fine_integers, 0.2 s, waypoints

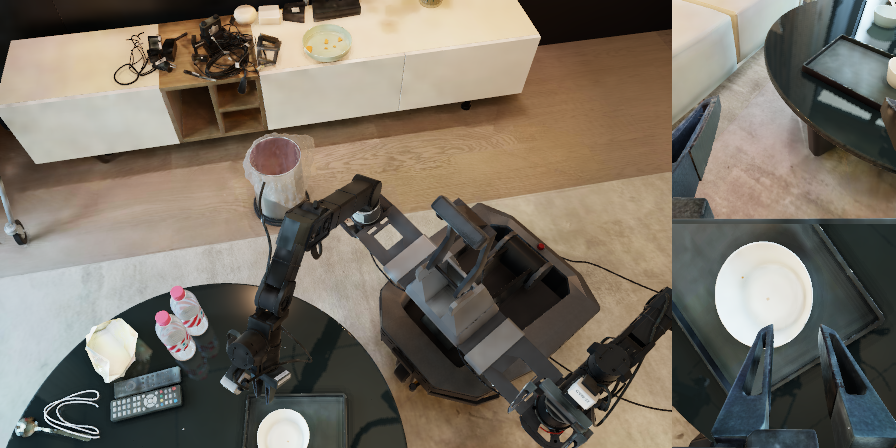R 488 -77 157, 41 37 -83, 26 -92 -28, 27. L 134 323 275, 98 0 -17, 1 -100 5, 100. Camera 553 261 1278, -34 -44 -83, -79 61 0
48777,-7659,15661,-27032,-2682,-6602,2735,13445,32347,27528,23817,559,19983,9980

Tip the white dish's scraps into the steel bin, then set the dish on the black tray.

done
